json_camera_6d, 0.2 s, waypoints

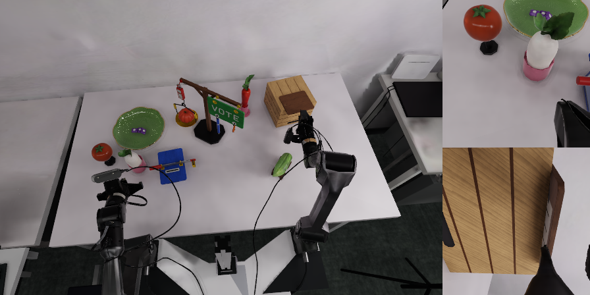R 350 -139 1082, -1 -86 51, -3 -51 -86, 33. L -346 122 893, -21 -30 93, 96 -25 14, 0. Camera 1034, -3 -49 -87
{"right": {"position": [0.350, -0.139, 1.082], "rotation": [-0.999, 0.025, 0.021, -0.031, -0.514, -0.857], "gripper": 0.033}, "left": {"position": [-0.346, 0.122, 0.893], "rotation": [-0.196, -0.920, -0.341, 0.957, -0.255, 0.138], "gripper": 0.000}}

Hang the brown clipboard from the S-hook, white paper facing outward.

{"right": {"position": [0.350, -0.132, 1.090], "rotation": [-1.000, 0.026, 0.007, -0.019, -0.531, -0.847], "gripper": 0.032}, "left": {"position": [-0.346, 0.122, 0.893], "rotation": [-0.196, -0.920, -0.340, 0.957, -0.255, 0.138], "gripper": 0.000}}
